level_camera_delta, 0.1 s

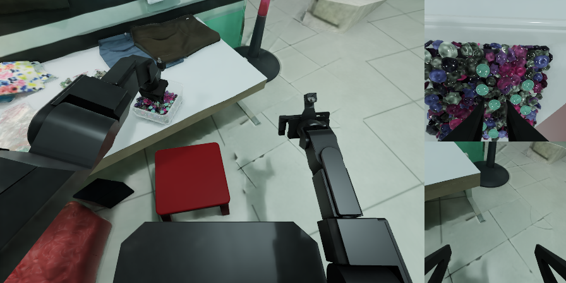R 288 509 392, 7 52 85, 99 -14 0, 99. L -204 546 502, 4 99 13, 95 1 -30, 26. Base. Camera 588, 0 86 50, 100 0 0

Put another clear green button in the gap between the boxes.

R500500500500500500499 L500501500500500500501 B500500500
